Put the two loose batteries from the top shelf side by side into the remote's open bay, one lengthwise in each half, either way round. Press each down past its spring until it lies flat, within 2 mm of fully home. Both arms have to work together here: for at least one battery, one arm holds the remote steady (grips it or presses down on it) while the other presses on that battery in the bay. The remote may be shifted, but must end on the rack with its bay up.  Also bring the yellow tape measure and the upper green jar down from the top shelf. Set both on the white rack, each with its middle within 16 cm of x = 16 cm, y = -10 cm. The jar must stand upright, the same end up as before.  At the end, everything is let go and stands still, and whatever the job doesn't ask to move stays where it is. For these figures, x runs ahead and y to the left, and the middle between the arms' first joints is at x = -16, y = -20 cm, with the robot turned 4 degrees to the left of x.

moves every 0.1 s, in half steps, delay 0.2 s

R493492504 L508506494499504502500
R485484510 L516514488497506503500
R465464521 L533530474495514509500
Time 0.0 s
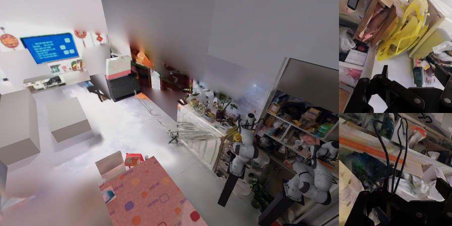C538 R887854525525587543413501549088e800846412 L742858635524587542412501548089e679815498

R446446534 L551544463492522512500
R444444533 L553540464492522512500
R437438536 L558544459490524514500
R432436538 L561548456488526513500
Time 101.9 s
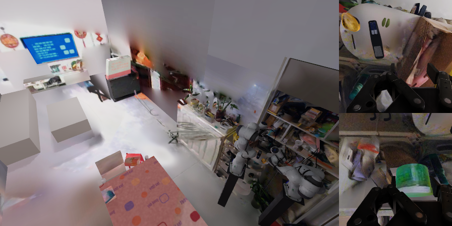C538 R828908567559568544440501580063e791840422 L780902611509599510428500570064e688791536

R455600532498500508490e441500570
R462580524498502508490
R463582526498502508490
R462584530497502510490
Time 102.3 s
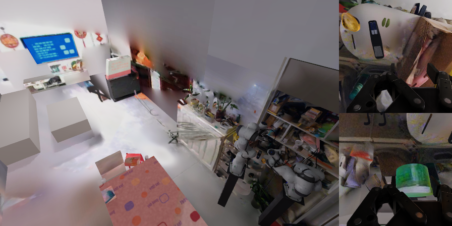C538 R826919571560566545439502579063e784841429 L780902611509599510428500570064e688791536

R461596534497502510490
R461604532497502510490
R464602529497502511490
R466590523497502511490
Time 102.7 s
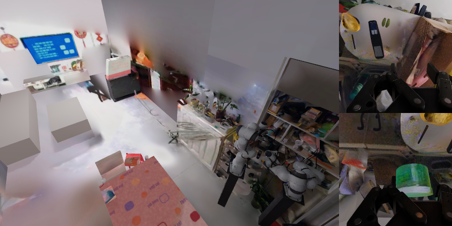C538 R824932576560565546438502578063e776845439 L780902611509599510428500570064e688791536

R470568516498502512490
R470556510498502512490
R472546504500502513490
R472542502501502511490
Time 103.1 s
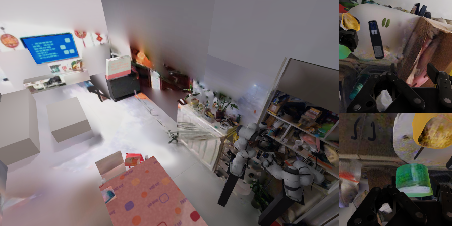C538 R823941578560566545438503578063e772847446 L780902611509599510428500570064e688791536

R475538501501504511490
R476534503500504508490
R477532506500504508490
R477530506502502509490
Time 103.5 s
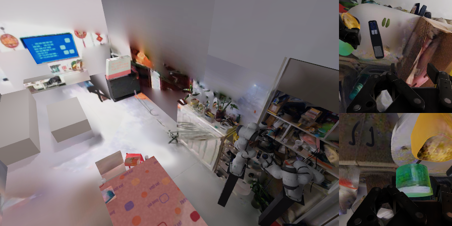C538 R822946578559567544438503578063e770848449 L780902611509599510428500570064e688791536

R479530508502502509490
R479526506502502507490
R479520506502502507490e494514505
R479514506502502507490
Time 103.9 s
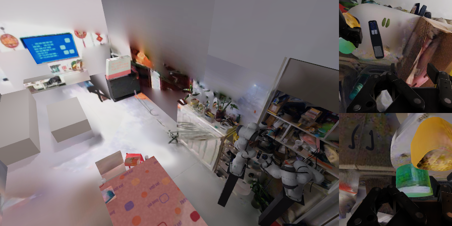C538 R822949578559568544438503578063e769848451 L780902611509599510428500570064e688791536

R479510508504502507490
R481508509503502505490
R481508509503502505490
R485506508
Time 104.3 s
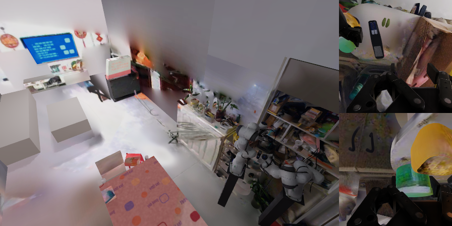C538 R821950578558568544439501579063e769849451 L780902611509599510428500570064e688791536

R491506503
R498504501
hold
hold
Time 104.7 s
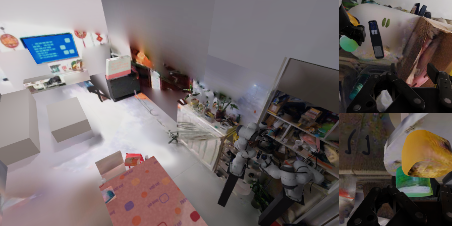C538 R819950579557568545438499579063e769850451 L780902611509599510428500570064e688791536

R501502496
R501502496
R501502496
R501494498
R501484498
R501464504
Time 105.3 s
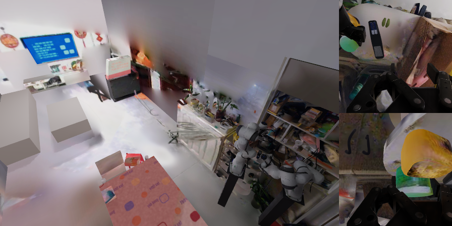C538 R820950579558568544439500579063e769850451 L780902611509599510428500570064e688791536

R499444510
R501440525
R504442537498494499490
R510462551497494497490
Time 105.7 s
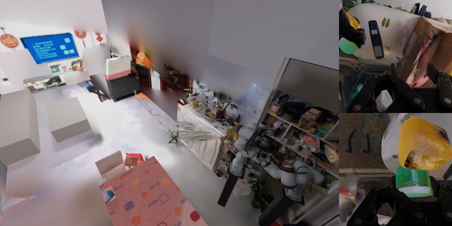C538 R820945582557569544441498581063e769850452 L780902611509599510428500570064e688791536

R514480558497494497490
R512490552495496496490
R510504549497494497490
R506512542497494495490
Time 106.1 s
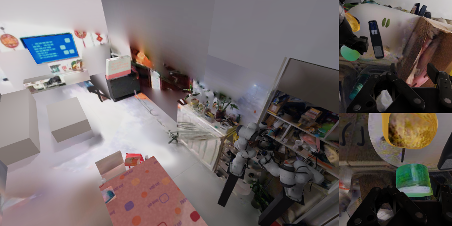C538 R822943587557570543441498581063e768849456 L780902611509599510428500570064e688791536

R502512530499492496490
R500516521500492494490
R498514514502490494490
R498512512502490494490
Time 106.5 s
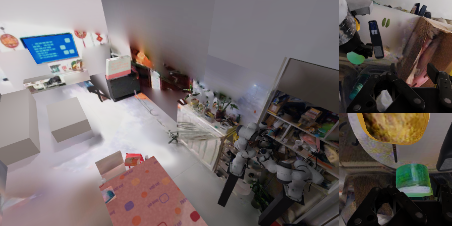C538 R823946591557571542442499581063e766849463 L780902611509599510428500570064e688791536

R500508513502492494490
R500508513504494495490
R500506515504494495490
R499508516506494495490
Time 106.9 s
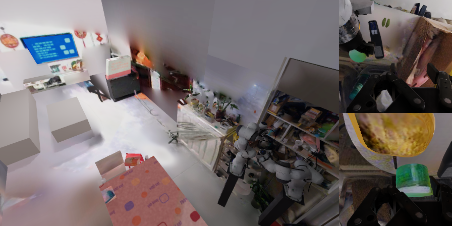C538 R822949591557571541441500581063e765850465 L780902611509599510428500570064e688791536

R499502516505494497490
R500500513505494497490
R499500510504496499490
R498500508
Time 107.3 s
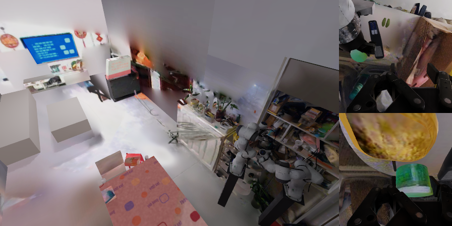C538 R823950592558570542440501580063e765852466 L780902611509599510428500570064e688791536

R496500507
R496500507
R496500505
R497500503
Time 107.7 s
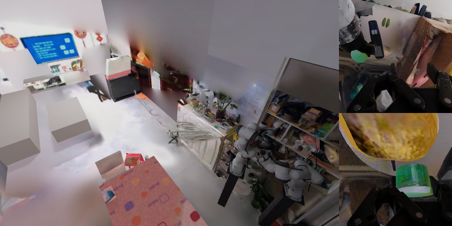C538 R823950593557570543440500580063e765852466 L780902611509599510428500570064e688791536

hold
hold
hold
hold
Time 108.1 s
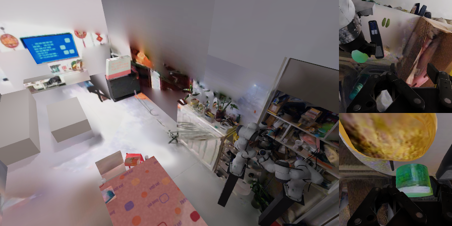C538 R823950593557569544439499579063e765852467 L780902611509599510428500570064e688791536

hold
R501502498498500499514
R501502498498500499512
R501502498498500499512
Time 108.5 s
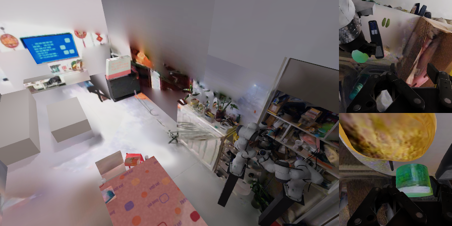C538 R822950593557569545439499579064e765852467 L780902611509599510428500570064e688791536

R501500498500500500509
R500496500
R499492502
R501492502
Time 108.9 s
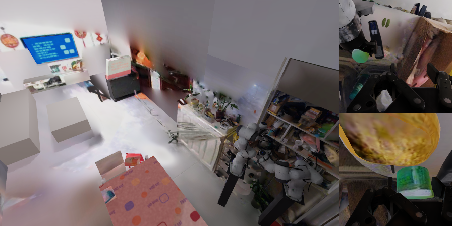C538 R822951593557569544439500579075e765852467 L780902611509599510428500570064e688791536

R501494502
R502494501
R502494501
R500496500
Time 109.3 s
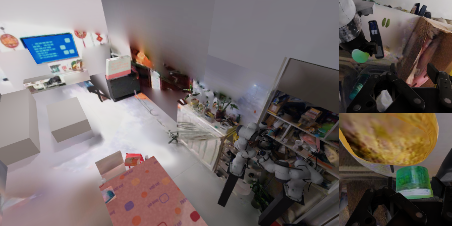C538 R822951593557569545439499579075e765852467 L780902611509599510428500570064e688791536

R499490498
R499486496
R497470491
R494456484
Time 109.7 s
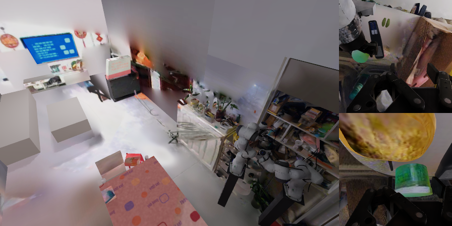C538 R823949594557568545439499579075e765851466 L780902611509599510428500570064e688791536

R492440471
R492428458493502502500
R498422437489502507500
R503420421486502512500
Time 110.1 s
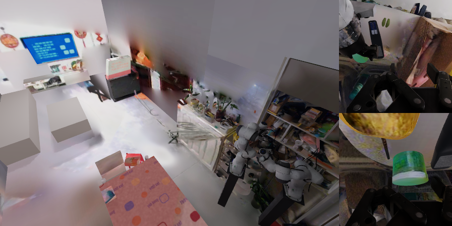C538 R822940595558567546439498579075e767848461 L780902611509599510428500570064e688791536

R512422403482500518500
R518424391477498520500
R518434391475498522500
R517444394475496522500
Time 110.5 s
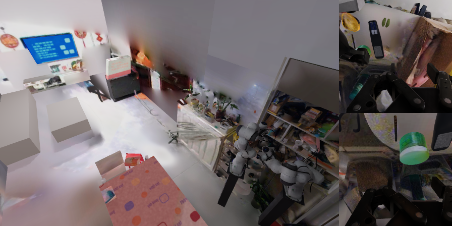C538 R823927587556571544441497580075e772840452 L780902611509599510428500570064e688791536

R511464416478496518500
R505478435481494513500e552464445
R500494458488494507500e531484465
R497502476491494503500
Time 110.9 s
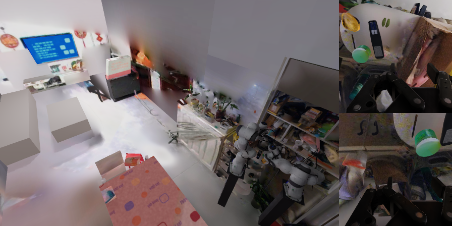C538 R826918575549579537442498581075e781830441 L780902611509599510428500570064e688791536

R496506486493494502500
R495506490493494502500
R494504492493494502500
R494504492493494502500
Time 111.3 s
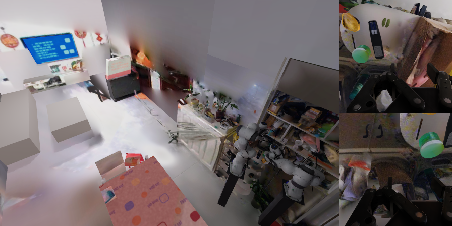C538 R827918573548580536442498581075e784828439 L780902611509599510428500570064e688791536

R492504491495496503500
R492504493
R491504495
R492502498
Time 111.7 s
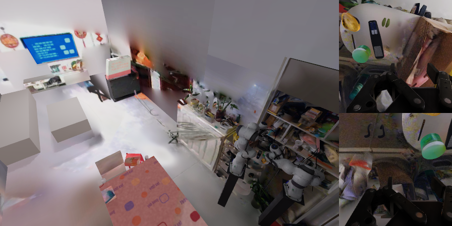C538 R827918572548580535440501580075e784828438 L780902611509599510428500570064e688791536

R496502499
hold
hold
hold
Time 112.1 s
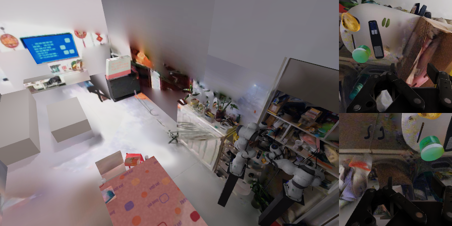C538 R826918572547581535440500580075e784828438 L780902611509599510428500570064e688791536

hold
hold
hold
hold
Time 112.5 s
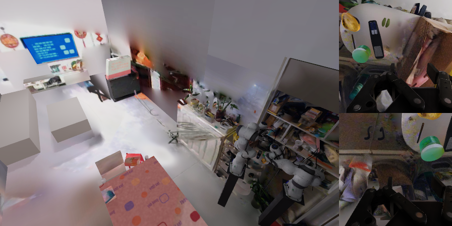C538 R826918572547581535440500580075e784828438 L780902611509599510428500570064e688791536

hold
hold
hold
hold
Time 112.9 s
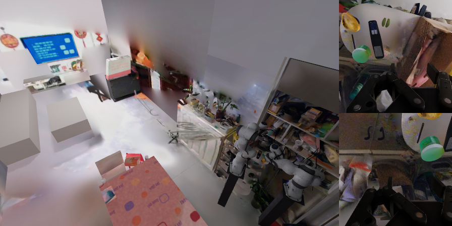C538 R826918572547581535440500580075e784828438 L780902611509599510428500570064e688791536

hold
hold
hold
hold
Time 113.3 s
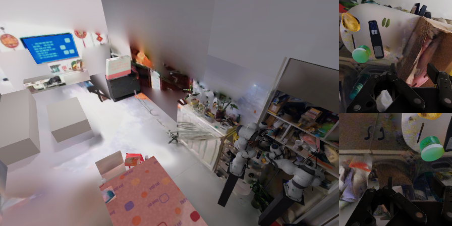C538 R826918572547581535440500580075e784828438 L780902611509599510428500570064e688791536

hold
hold
hold
hold
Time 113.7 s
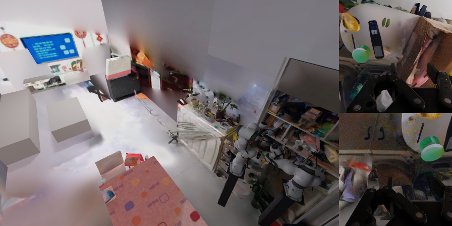C538 R826918572547581535440500580075e784828438 L780902611509599510428500570064e688791536

done
